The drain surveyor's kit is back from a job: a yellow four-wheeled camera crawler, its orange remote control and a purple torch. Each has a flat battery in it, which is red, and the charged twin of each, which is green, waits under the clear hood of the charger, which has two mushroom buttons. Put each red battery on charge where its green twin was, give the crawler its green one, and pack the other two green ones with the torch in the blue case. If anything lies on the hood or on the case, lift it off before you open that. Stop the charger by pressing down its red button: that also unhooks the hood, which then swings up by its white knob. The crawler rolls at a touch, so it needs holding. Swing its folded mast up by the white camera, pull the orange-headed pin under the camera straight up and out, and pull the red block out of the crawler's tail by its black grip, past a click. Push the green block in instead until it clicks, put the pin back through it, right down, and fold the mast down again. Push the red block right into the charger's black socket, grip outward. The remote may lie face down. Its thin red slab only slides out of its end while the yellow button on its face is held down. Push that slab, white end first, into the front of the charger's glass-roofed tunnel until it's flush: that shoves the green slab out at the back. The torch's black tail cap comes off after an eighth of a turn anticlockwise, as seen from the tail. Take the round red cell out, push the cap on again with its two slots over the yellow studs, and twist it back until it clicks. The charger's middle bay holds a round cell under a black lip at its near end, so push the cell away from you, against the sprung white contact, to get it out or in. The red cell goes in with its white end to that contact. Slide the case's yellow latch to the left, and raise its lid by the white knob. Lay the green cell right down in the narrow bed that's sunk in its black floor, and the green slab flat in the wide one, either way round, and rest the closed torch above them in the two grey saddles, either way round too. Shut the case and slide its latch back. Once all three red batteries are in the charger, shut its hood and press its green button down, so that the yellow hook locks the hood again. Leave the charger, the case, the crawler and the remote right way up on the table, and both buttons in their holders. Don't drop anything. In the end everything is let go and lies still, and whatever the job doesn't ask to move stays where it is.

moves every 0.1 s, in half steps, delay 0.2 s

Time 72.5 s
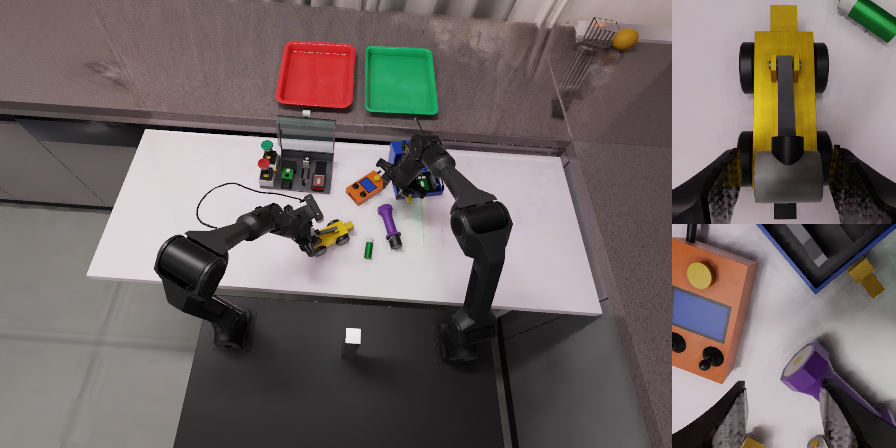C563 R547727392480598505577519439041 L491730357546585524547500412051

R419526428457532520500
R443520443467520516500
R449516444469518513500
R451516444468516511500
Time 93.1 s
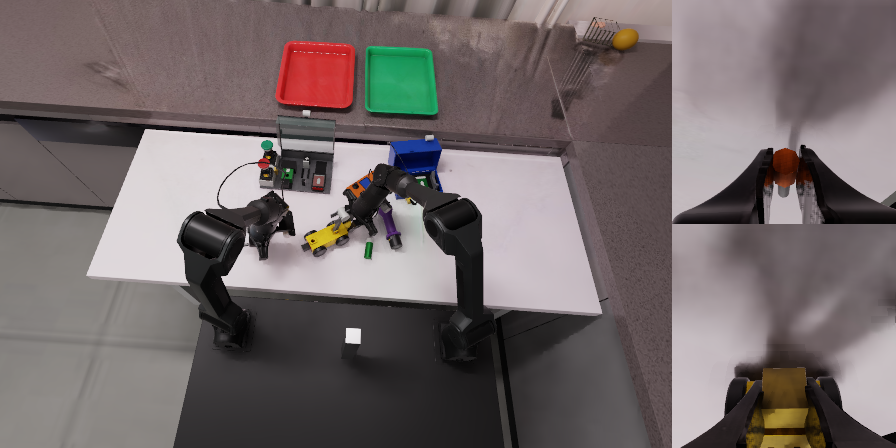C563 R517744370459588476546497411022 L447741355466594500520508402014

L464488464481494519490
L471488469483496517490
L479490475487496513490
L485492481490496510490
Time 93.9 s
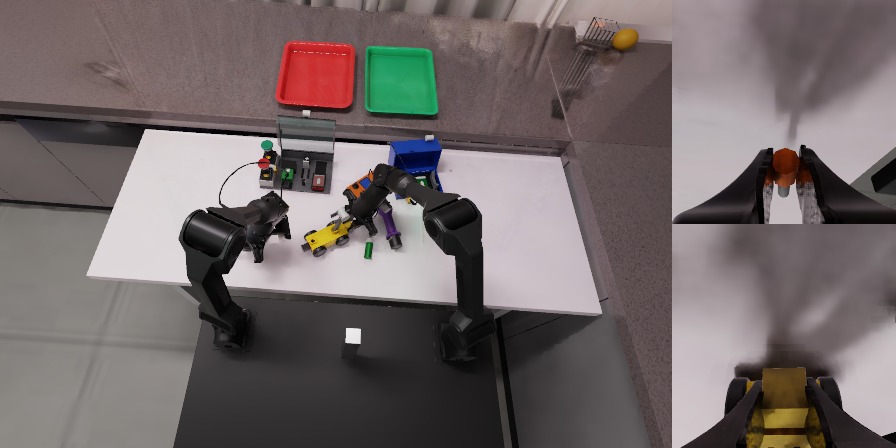C563 R517744370459588476546497411022 L443739351458590492522501402014

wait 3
L500514500
L500526500
L502530500
L502532498
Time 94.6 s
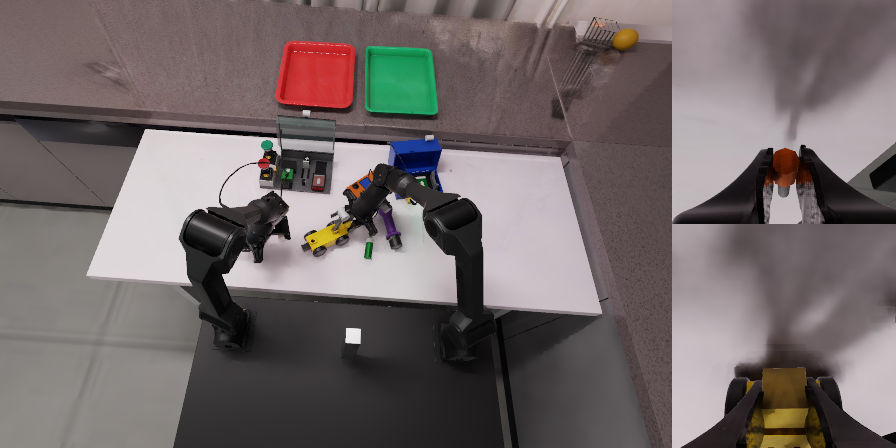C563 R517744370459588476546497411022 L442740350457590491522500402014

L502528498
L502526498
L502524498
L502524496
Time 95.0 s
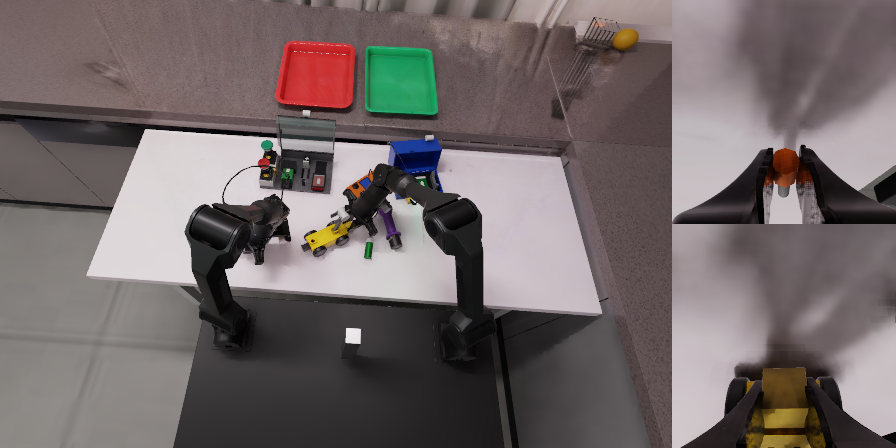C563 R517744370459588476546497411022 L442743350456590491522501403014

L502524496
L502520496
L502514496
L502510496
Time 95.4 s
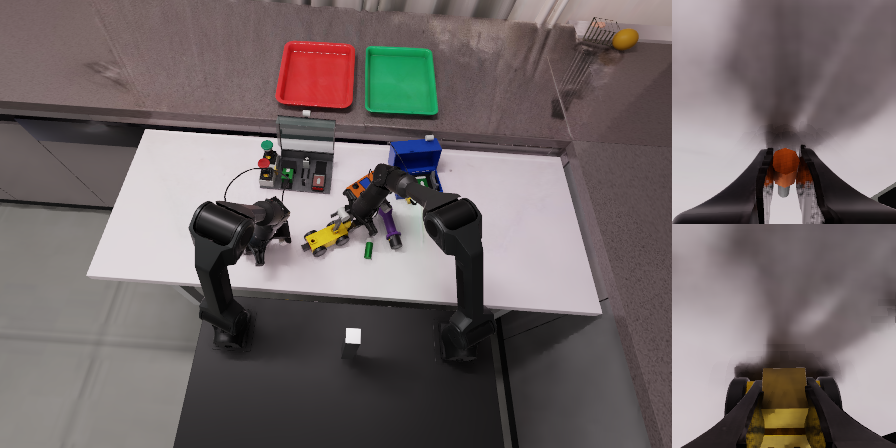C563 R517744370459588476546497411022 L442746351456589491522501403014

L502508496
L502506496
L502504496
L502502498
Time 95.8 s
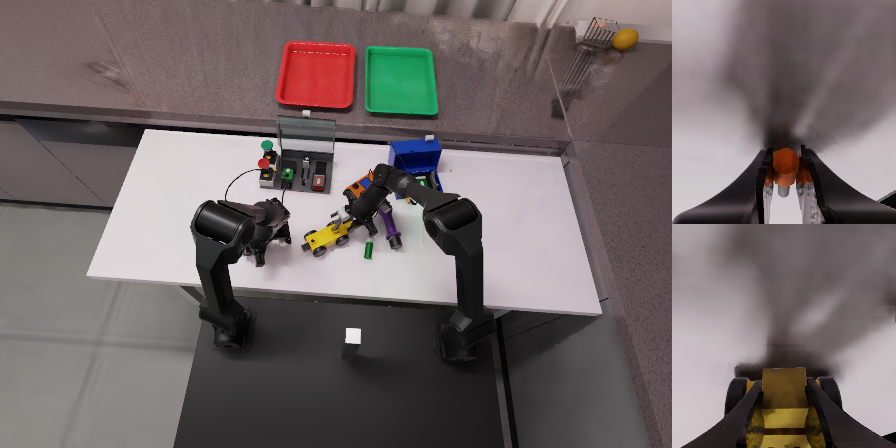C563 R517744370459588476546497411022 L442747351457590491522501402014

hold
hold
hold
L502500500500500500522
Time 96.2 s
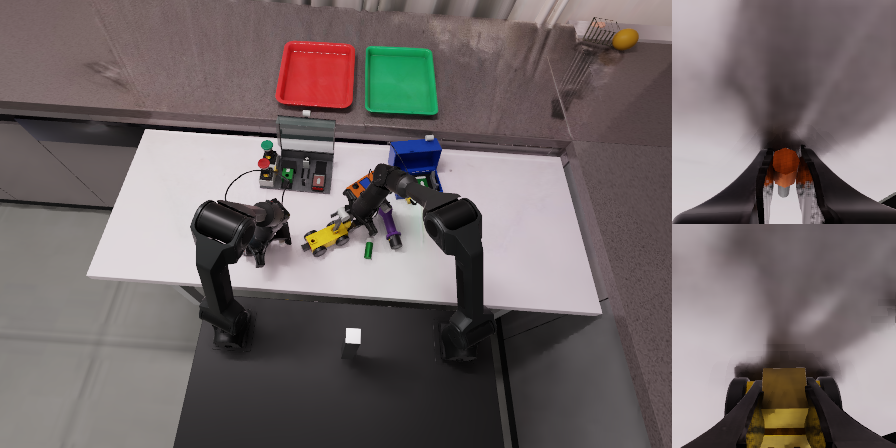C563 R517744370459588476546497411022 L442748350457590491522501402014

L502500500500500500522
L500500500500500500516
L500500500
hold
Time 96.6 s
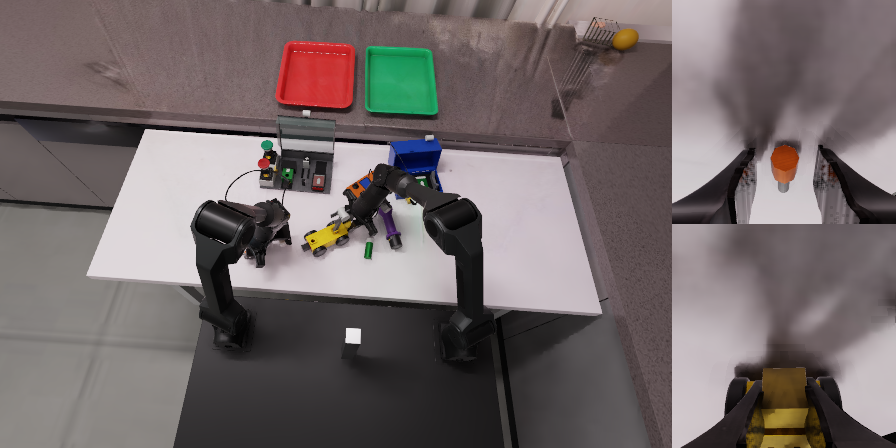C563 R517744370459588476546497411022 L442748350457590491522501402034

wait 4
L508474502
L516446503
L532434505503496488500
L546432504509494474500
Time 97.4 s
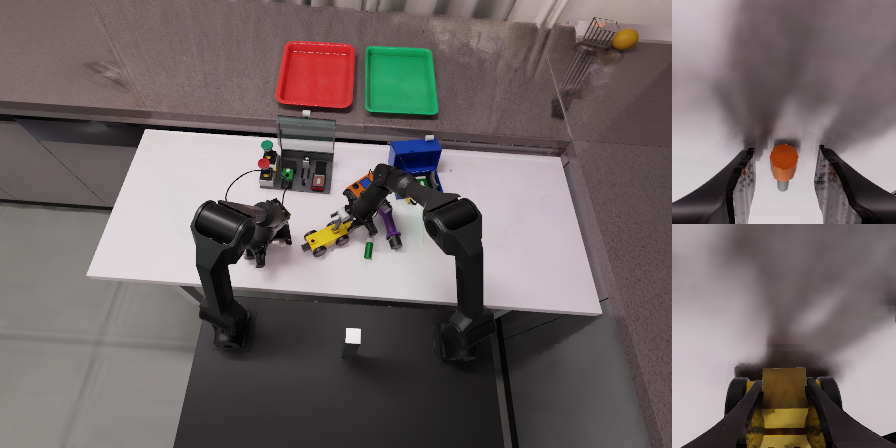C563 R517744370459588476546497411022 L442747350457590491522501402035

L556448501512492463500
L558462501514490457500
L562472505516488453500
L566478509520488451500
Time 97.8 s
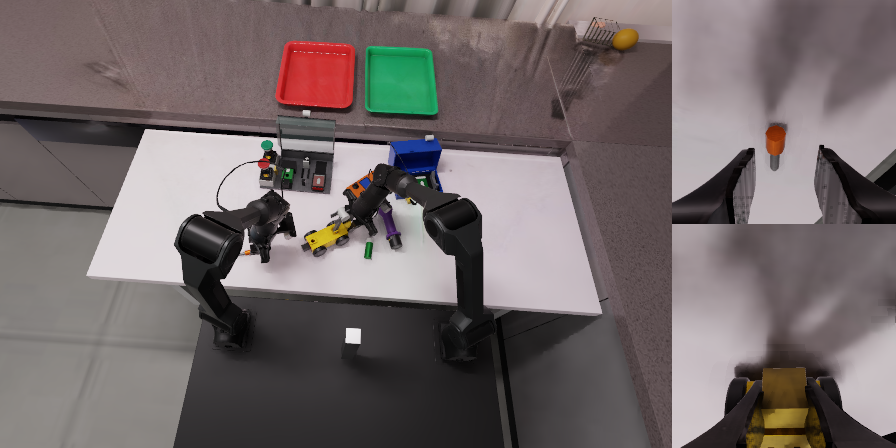C563 R517744370459588476546497411022 L449738350469595493526502404035

L571486511522490451500
L575492511522490451500
L577494514524488449500
L579492518526486449500
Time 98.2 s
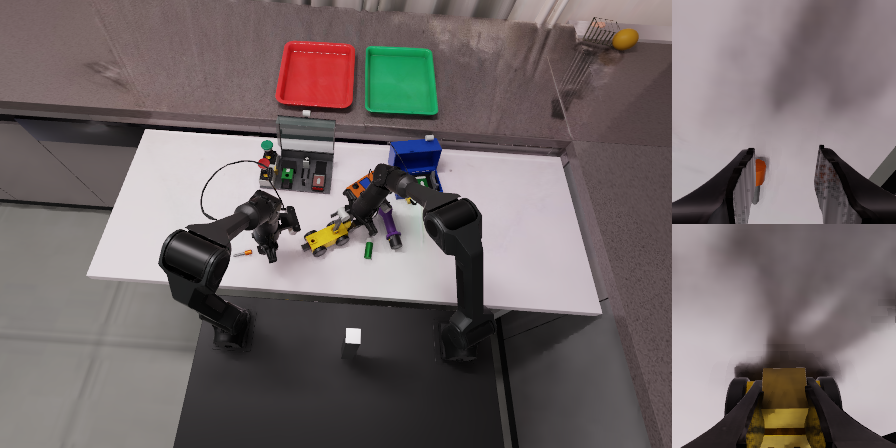C563 R517744370459588476546497411022 L458735349492600499533502406035

L579490520528486449500
L579488524528486449500
L579486524528486449500
L579486526528484449500
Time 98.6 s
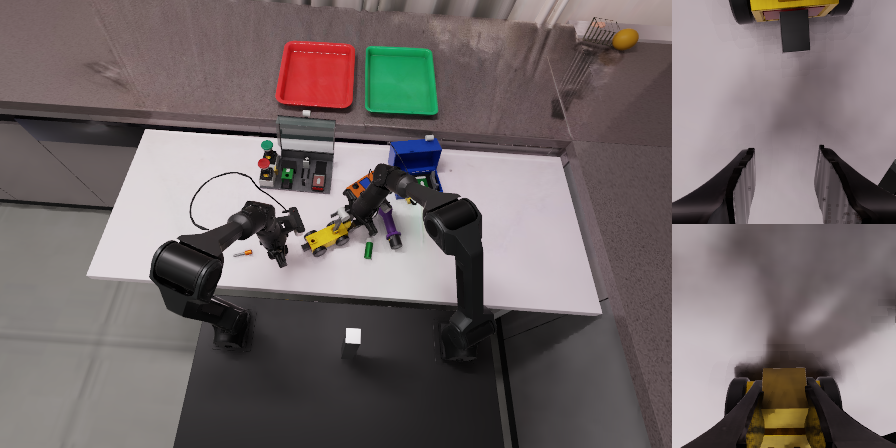C563 R517744370459588476546497411022 L468736347516599506540499408035

L555484529524486463500
L532484533519488479500
L515482531516490489500
L509484530514492493500
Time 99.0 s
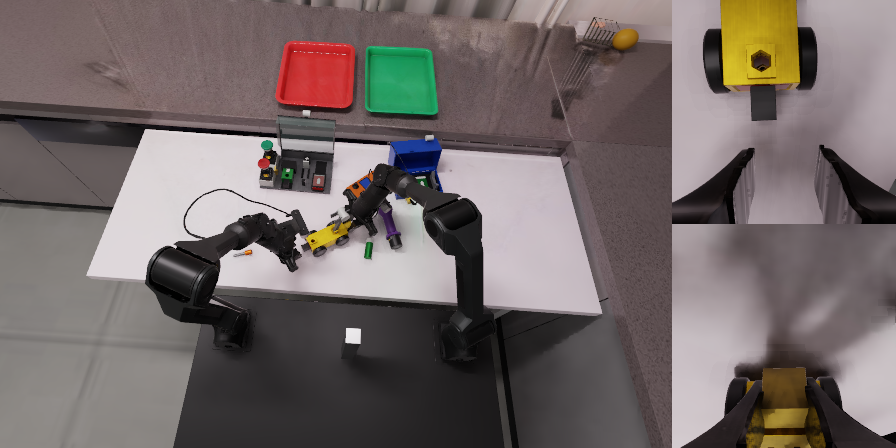C563 R517744370459588476546497411022 L478736346537592514544496410035

L513500531512494493500
L520514533512494495500
L519522529510494498500
L515524523506494498500
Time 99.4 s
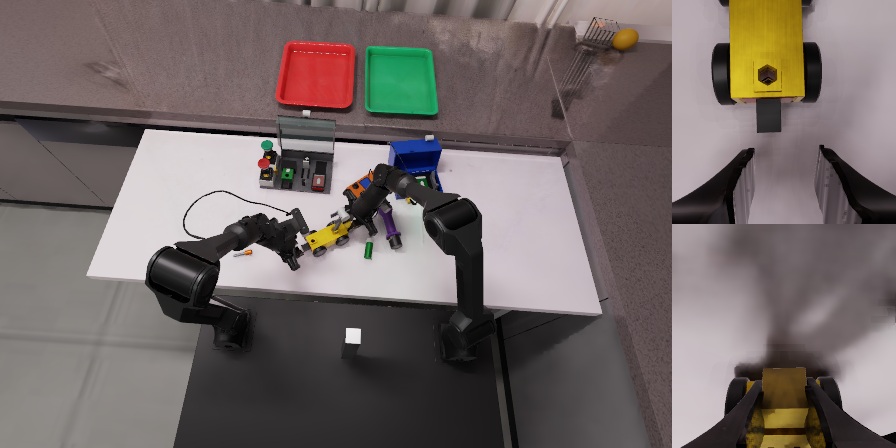C563 R517744370459588476546497411022 L479736348539590517545498411035

L513522521506496498500
L511518520504496498500
L511514518504496500500
L511512518504496500500
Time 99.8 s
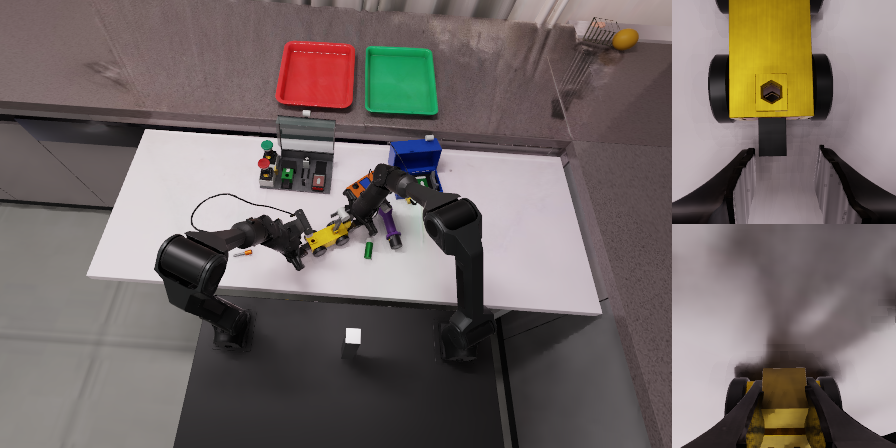C563 R517744370459588476546497411022 L482740349540590518545498411035

L511512520506496500500
L511510522506496500500
L509504520506496500500
L507500516
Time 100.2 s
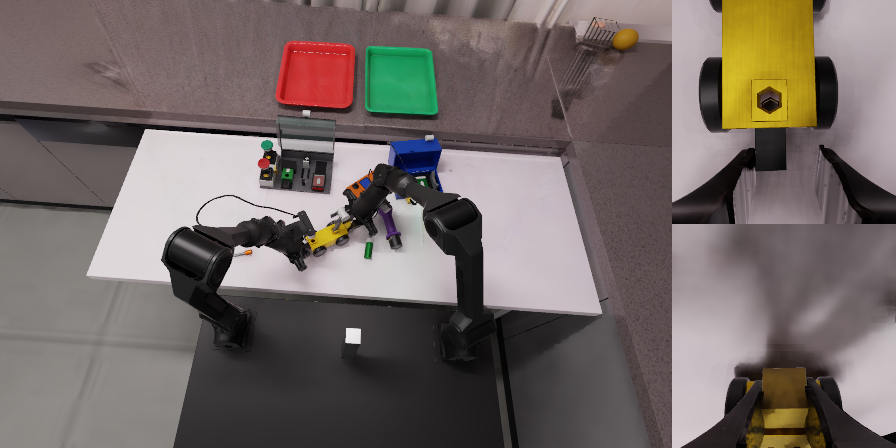C563 R517744370459588476546497411022 L483743350540590518545498411035

L505496516
L503496516
L503496516
L503496516
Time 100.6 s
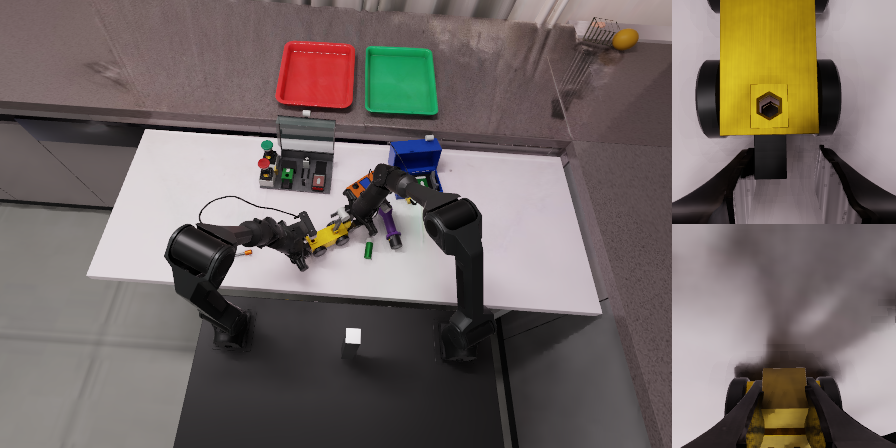C563 R517744370459588476546497411022 L484744350539590519546498411035

L503496514
L503496512
L502496508
L502496504
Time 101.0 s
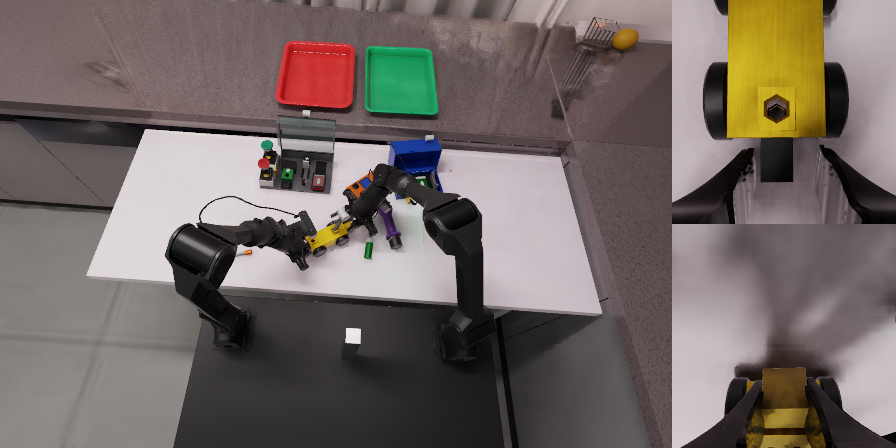C563 R517744370459588476546497411022 L484744351539590520547499412035

hold
hold
hold
hold
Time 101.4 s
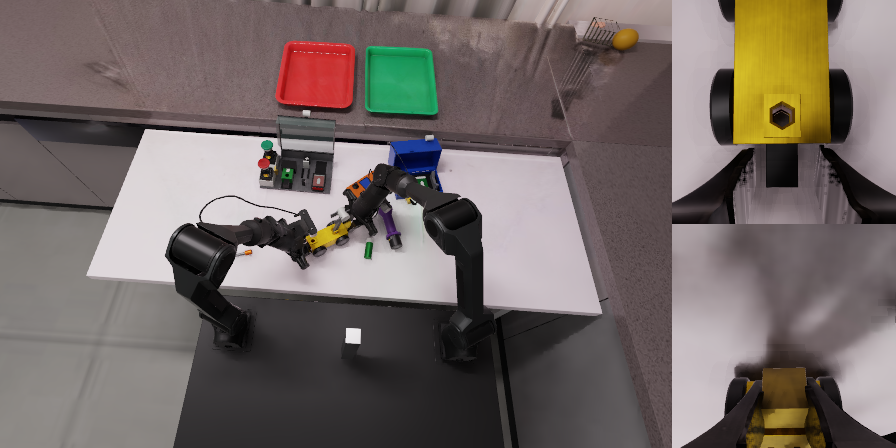C563 R517744370459588476546497411022 L484743352539589521547500412035

L500500500500500500465
L500500500500500500465
L500500500500502500480
L500500500500500500485
L500500500500500500485
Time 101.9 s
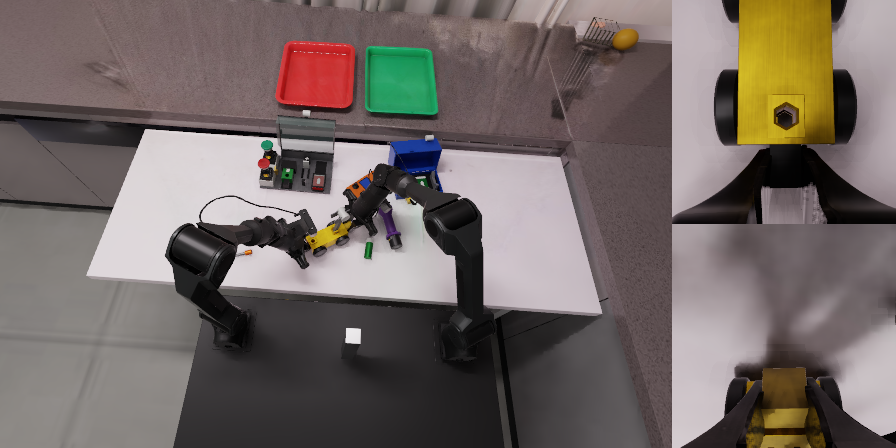C563 R517744370459588476546497411022 L484743352539589522547501412016

L500500500500500500485
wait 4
L488500497
L476500491
L459500482
L447502472
R506500502 L438502467
R506500502 L440502467
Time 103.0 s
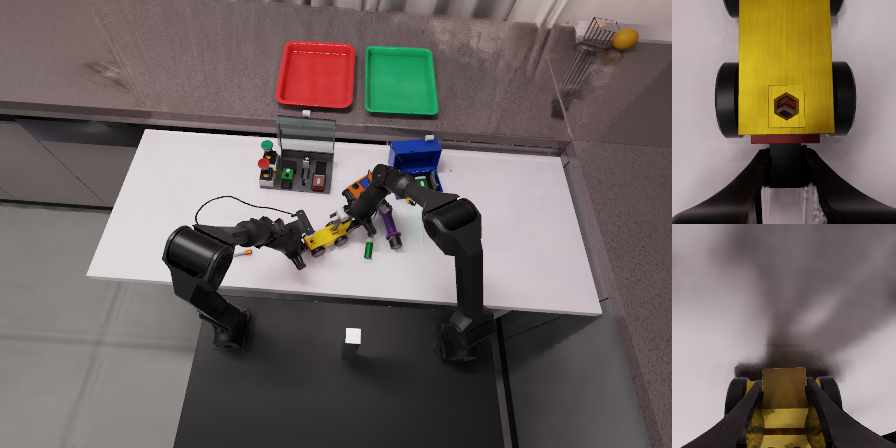C563 R516744369459588476546497411022 L482743352539589522546501411016

R504500500 L442502465
L444502463
L465500472
L487502479
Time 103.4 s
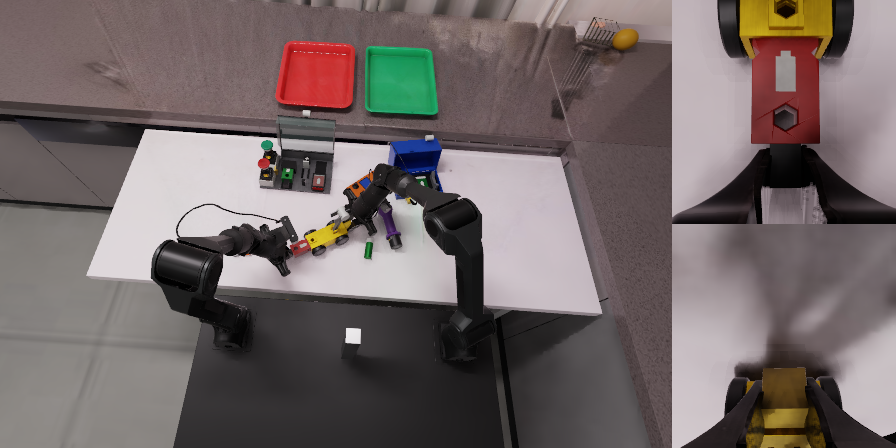C563 R517744370458588477545497411022 L472743347539590522546502411016

L501502482494504496490
L503504482494504498490
L501472482494502498490
L497440484
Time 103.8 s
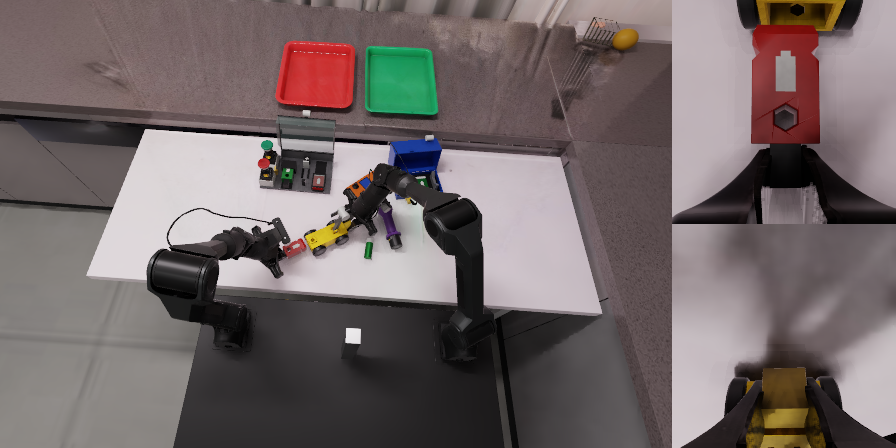C563 R517744370458588477545498411022 L467743346538589524548503413016

L500408500494494496490
L503390516496488498490
L506388542496476498490
L507392560496470498490
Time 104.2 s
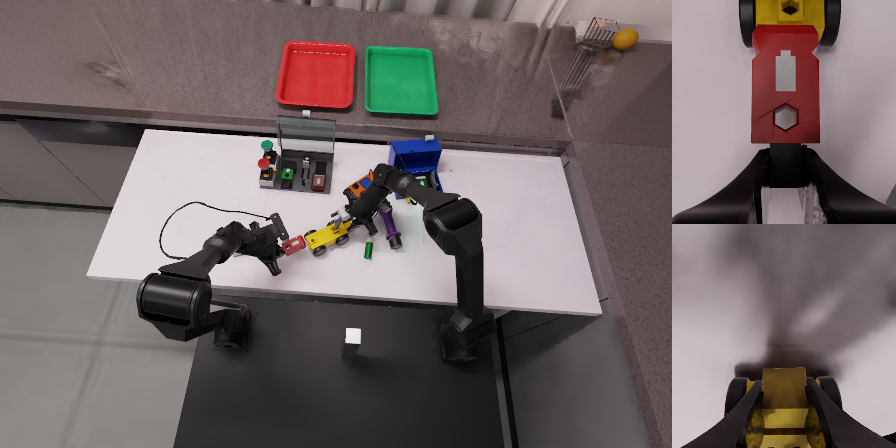C563 R517744370459588476546498411022 L467732346539589523547503412016

L512438576496466498490
L514480583498464498490
L514510581498468498490
L509540566502476498490
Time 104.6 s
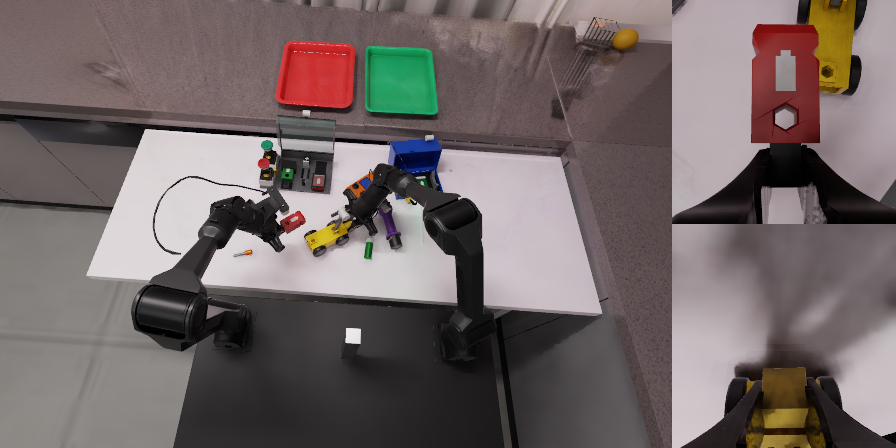C563 R517744370459588476546497411022 L468717355535590527559500419016

L506562550506484498490
L506578538508488500490
L505584526506492500490
L503576520506494500490
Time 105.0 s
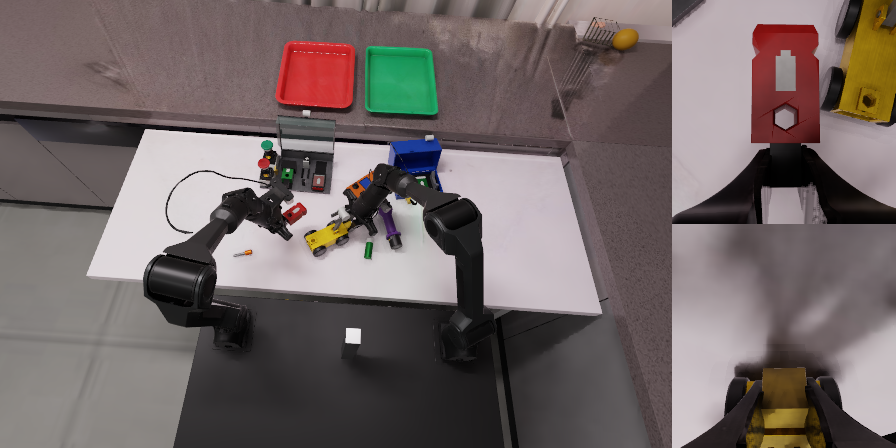C563 R517744370459588476546497411022 L469725362532591528568498427016

L501564516506496500490
L499548512506496500490
L498540510506496500490
L498534508506496500490
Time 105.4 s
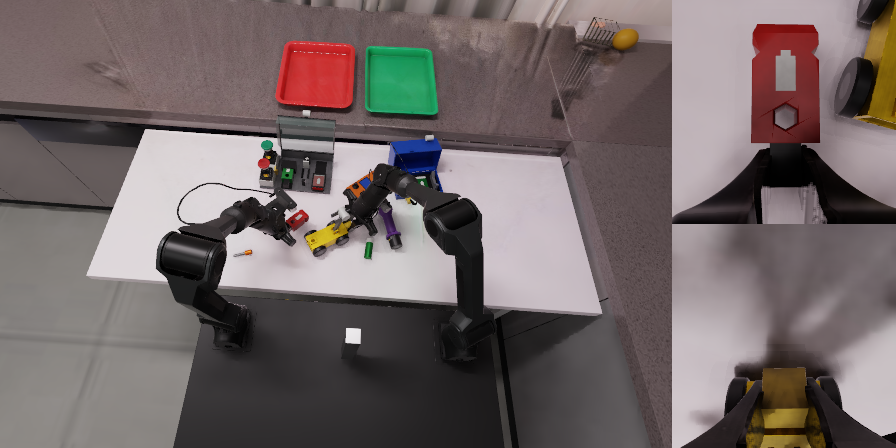C563 R517744370459588476546497411022 L470736364532591528569498428016

L496530508
L496526506
L496522504
L496520502
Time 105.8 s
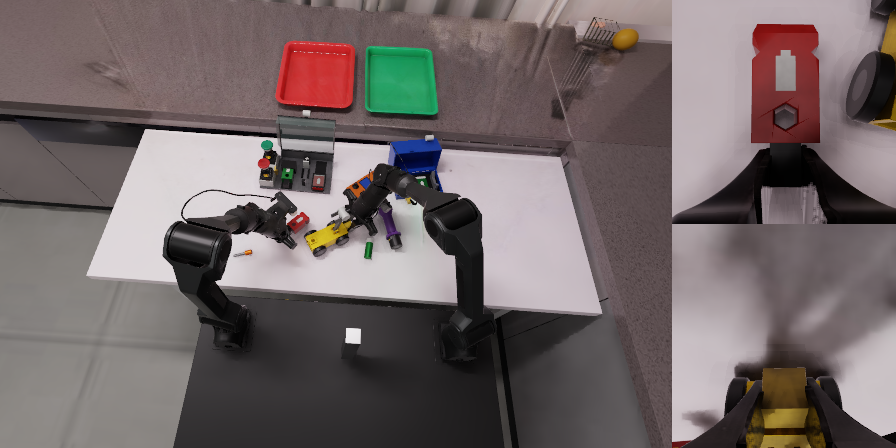C563 R517744370459588476546497411022 L470743365533590530570498428016

L498520500
L498520498
L498516498
L498510498
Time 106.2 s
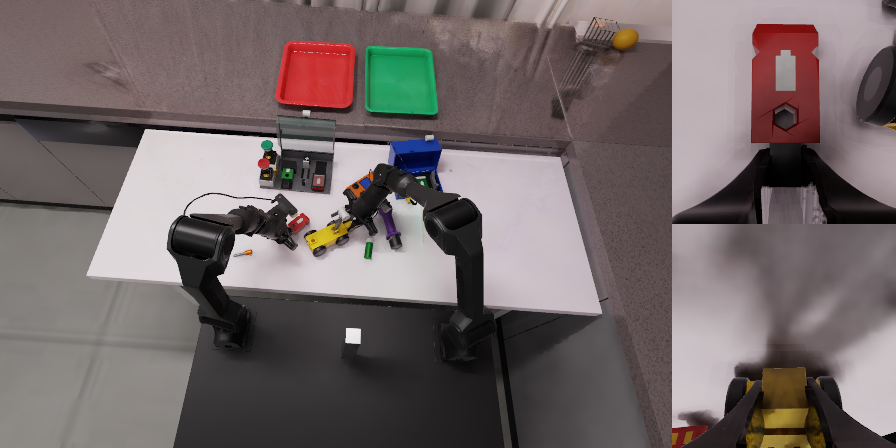C563 R517744370459588476546497411022 L470746365533589531570499429016

L498506496
L498504496
L498504496
hold
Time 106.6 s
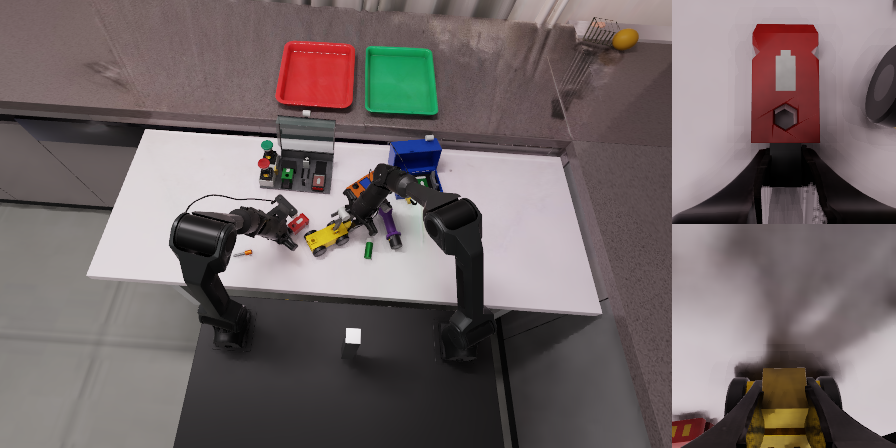C563 R517744370459588476546497411022 L470747366532589532570500429016

hold
hold
hold
hold
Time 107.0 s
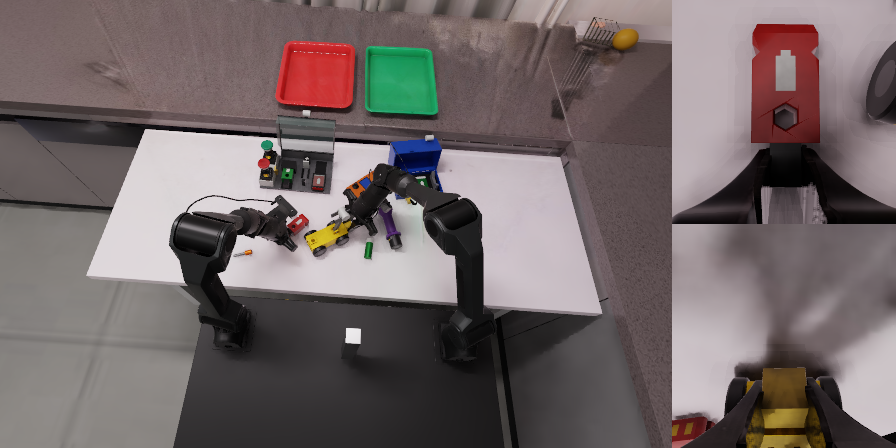C563 R517744370459588476546497411022 L470747365531589532571500429016

L500500500500502500521
L500500500500502500521
L500498500500500500515
hold
hold
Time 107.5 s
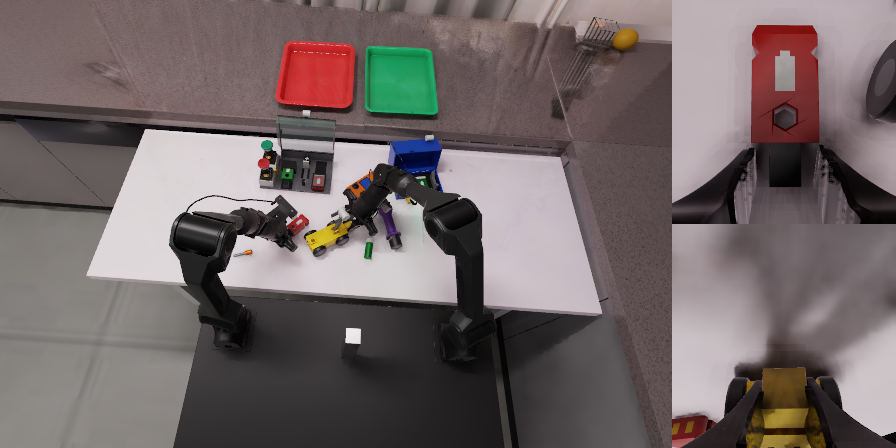C563 R517744370459588476546497411022 L470747365531589532570501429035

hold
hold
hold
hold
L496474496
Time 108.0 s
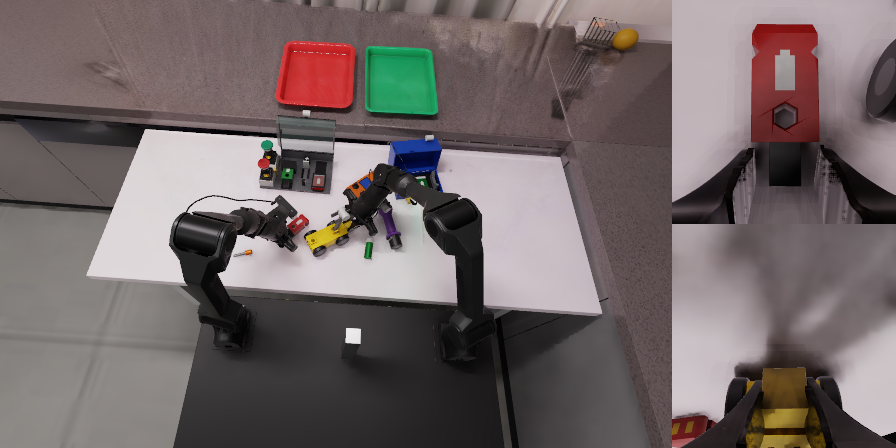C563 R517744370459588476546497411022 L470747365531590532570501429035

L490450492
L486434509500490500500
L487432527502480500500
L491444554502468500500
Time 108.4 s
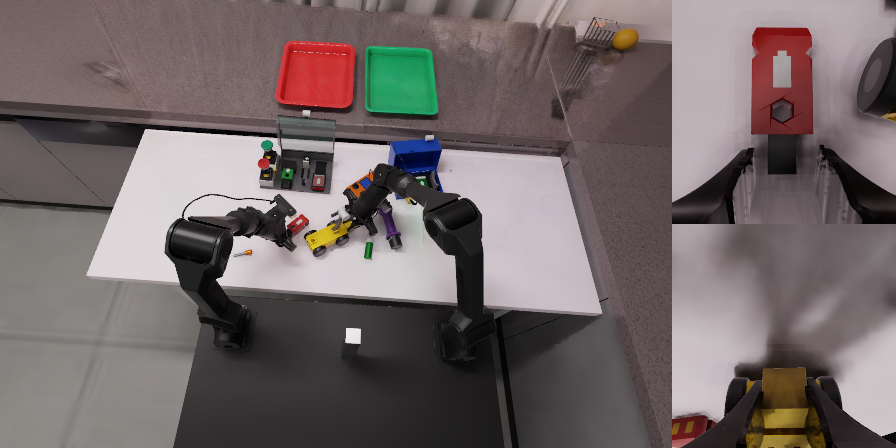C563 R517744370459588476546497411022 L469743364531590531570500429035

L493456570504460498500
L494466586504456498500
L496476592504456498500
L496486594504456498500
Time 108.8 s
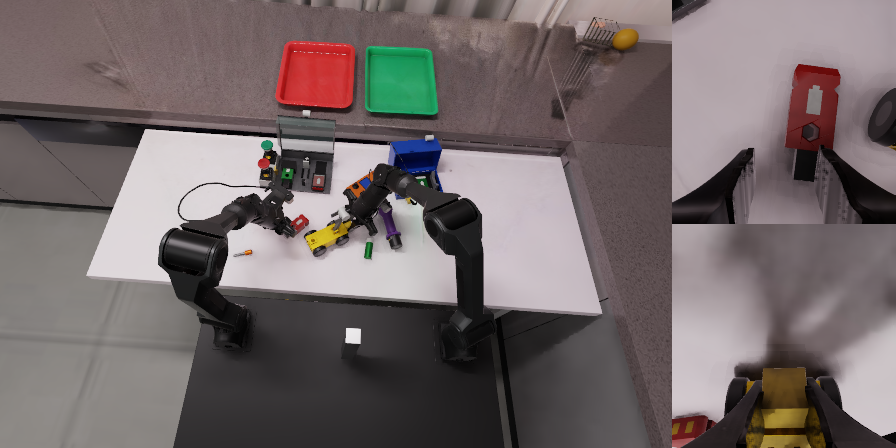C563 R517744370459588476546497411022 L468736369527590534579500439035

L497488598506456500500
L499488602508456500500
L499486604510456498500
L499484604510456498500
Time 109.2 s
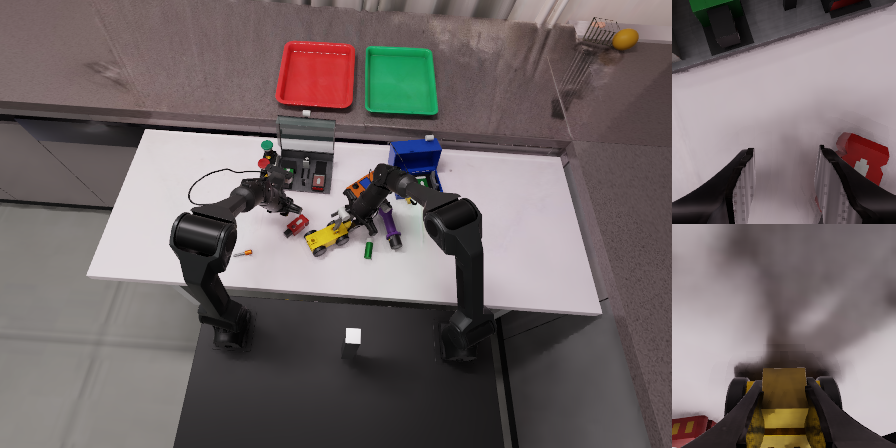C563 R517744370459588476546497411022 L467735384516591538593499464035

L501482602510458498500
L502480576510472498500
L502478548512486499500
L503476528512498499500
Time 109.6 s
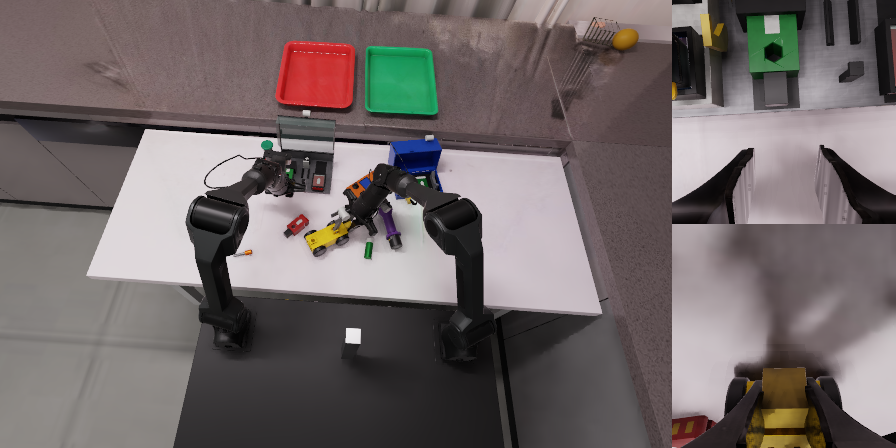C563 R517744370459588476546497411022 L466736398504591540599500488035

L505476522512502497500
L507474522512502497500
L507474522512504497500
L505474522512502499500
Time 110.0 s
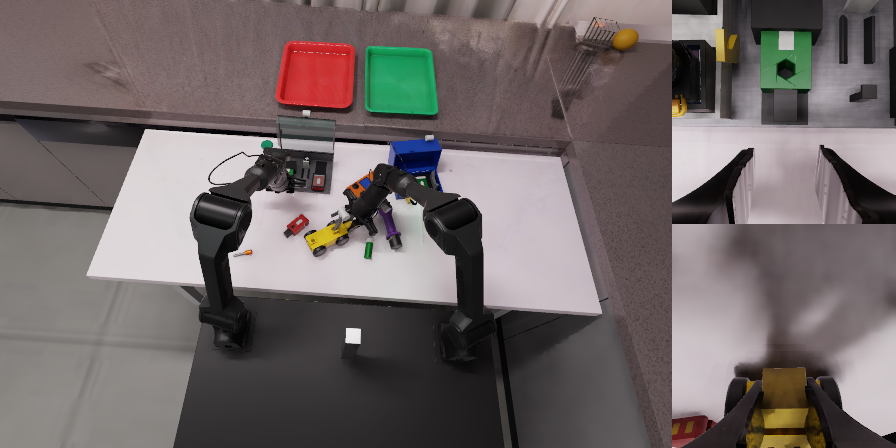C563 R517744370459588476546497411022 L465736400502592540600501493035

L505478518512502499500
L505482516510502498500
L505504518508502498500
L503522518
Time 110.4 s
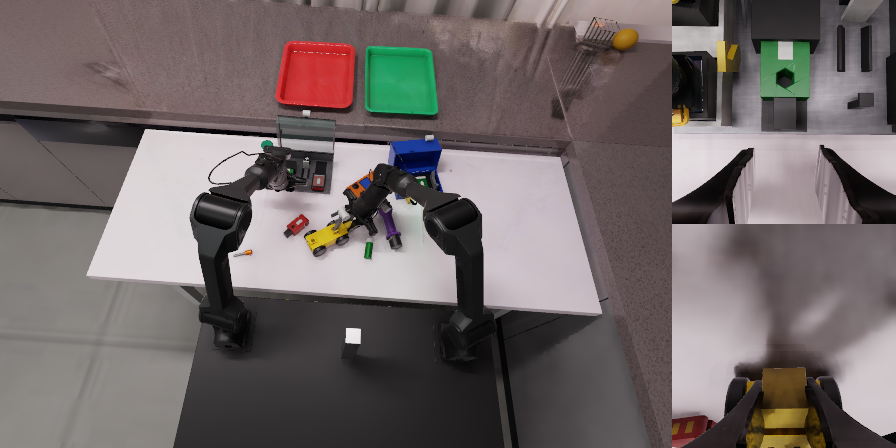C563 R517744370459588476546497411022 L465735401502591542600501492035

L501530514
L499538514
L499536514
L499532514
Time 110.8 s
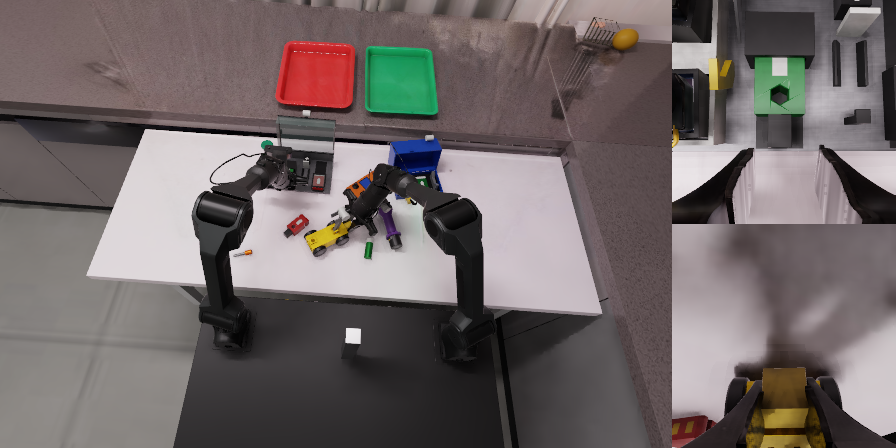C563 R517744370459588476546497411022 L466737404504589545600500492035

L499524514
L497518512
L497516512
L497514514
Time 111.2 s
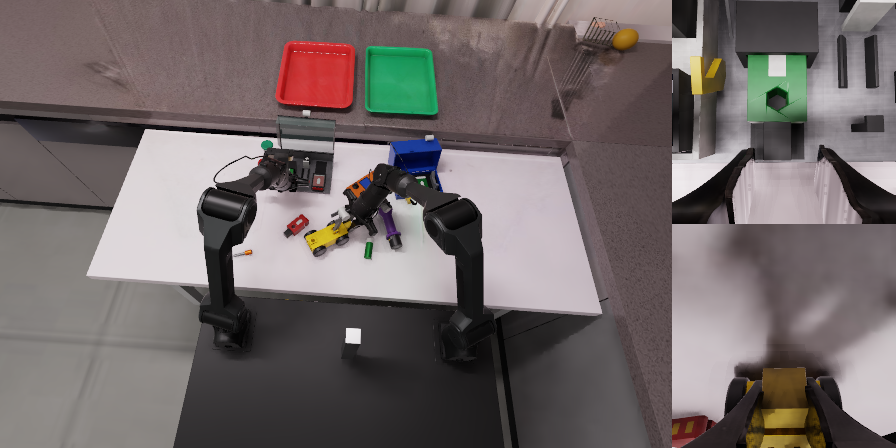C563 R517744370459588476546497411022 L467741405504590544600500491035

L497516514
L495514514
L494510510
L494504506
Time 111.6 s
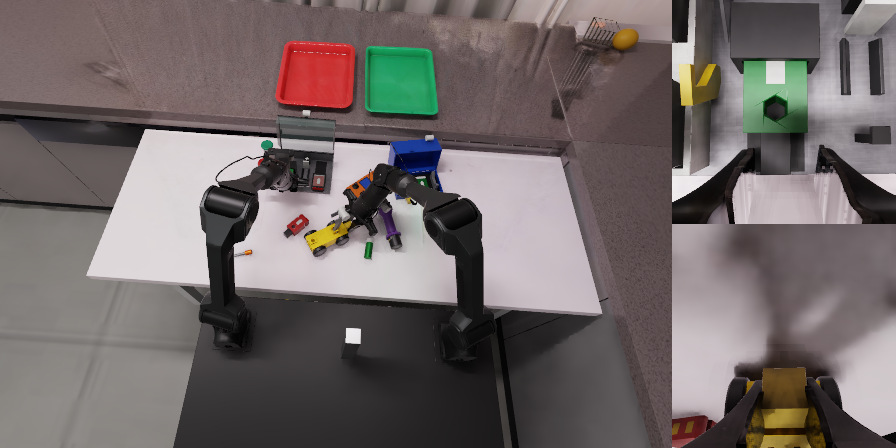C563 R517744370459588476546497411022 L467744407504590544600500491035

L494502504
L494502504
L494502504
L496502502
hold
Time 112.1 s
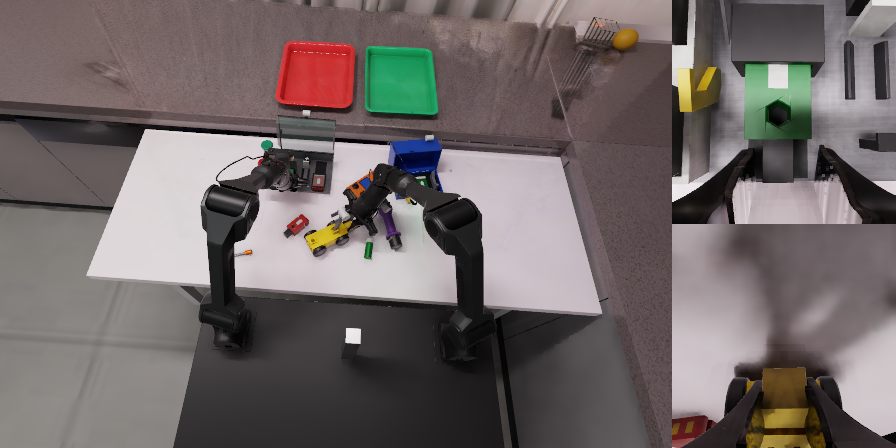C563 R517744370459588476546497411022 L467745407504590544600500492035

hold
hold
hold
L498500498500500502465
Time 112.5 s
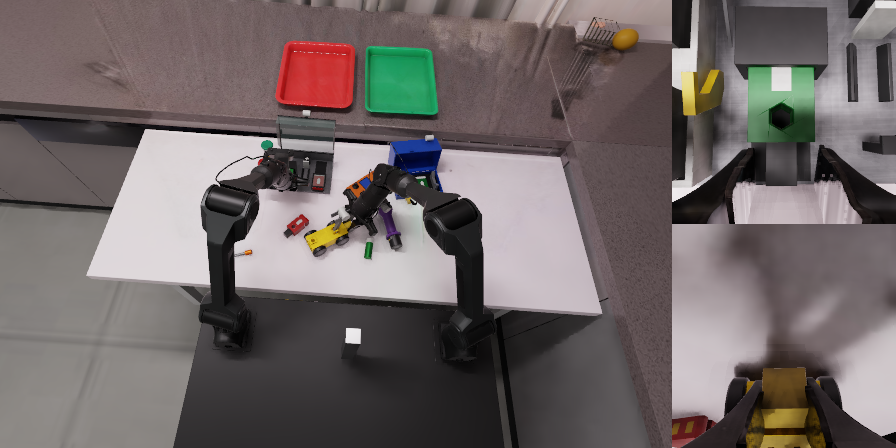C563 R517744370459588476546497411022 L467745408504589545600500492035

L494498498500500502465
L496498498500500502480
L498498498500500500485
L498498498500498500485
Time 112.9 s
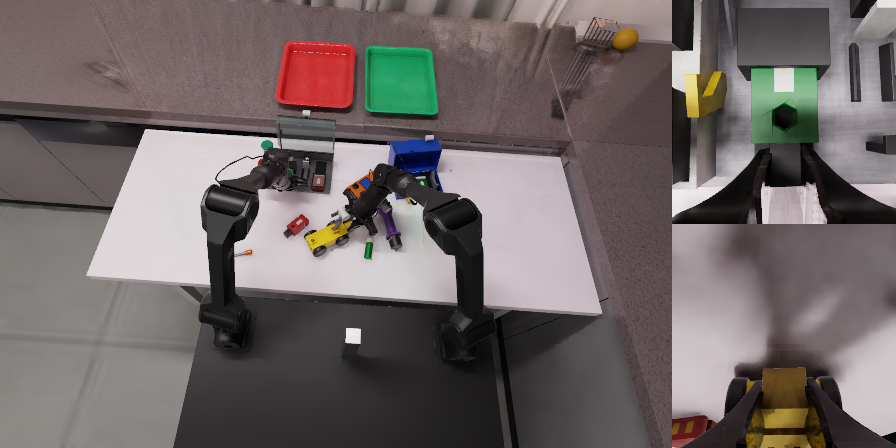C563 R517744370459588476546497411022 L466745408503589545600501490016

L500498498500498500485
L499498488
L501500478
L501500468
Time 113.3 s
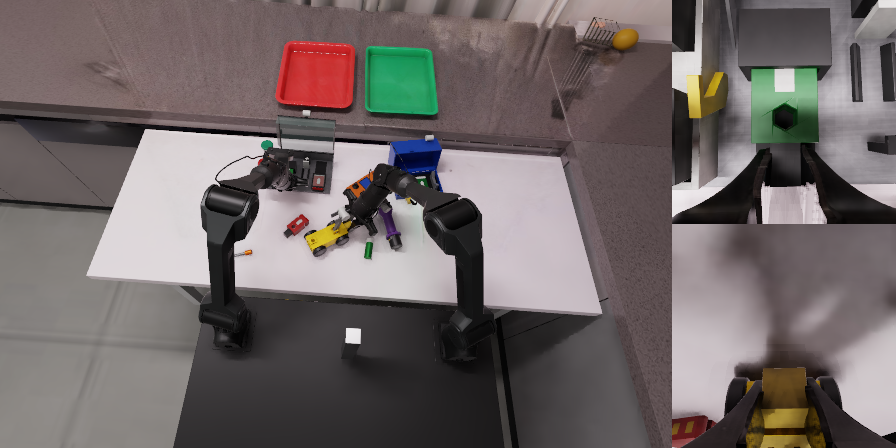C563 R517744370459588476546497411022 L466745408503589545600502490016

L498500460
L496500452
L496500450
L498500464
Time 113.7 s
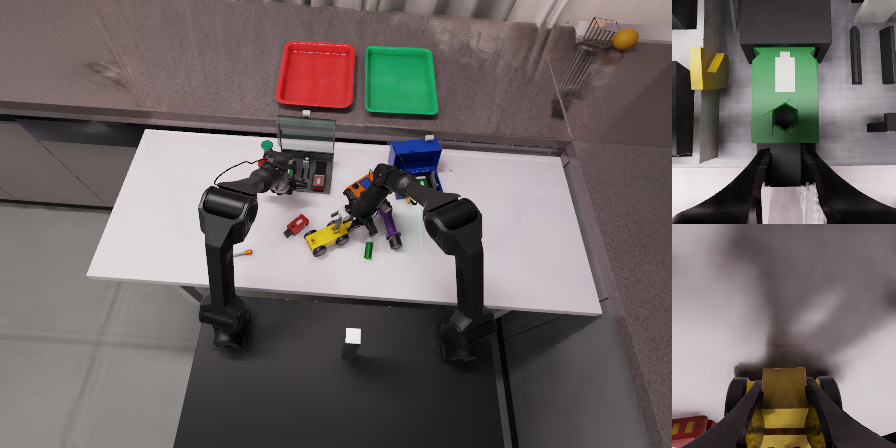C563 R517744370459588476546497411022 L466745405503589546600502491016

L501500480
L504500490
L506500492
L503472482498502498490
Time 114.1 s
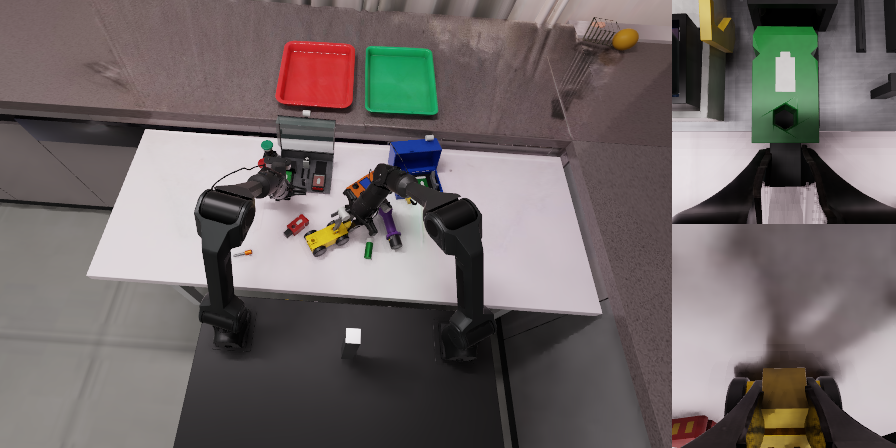C563 R517744370459588476546497411022 L464745400502589545600502492016

L503444472
L498426450498508500490
L493424432496514500490
L490442418496522502490
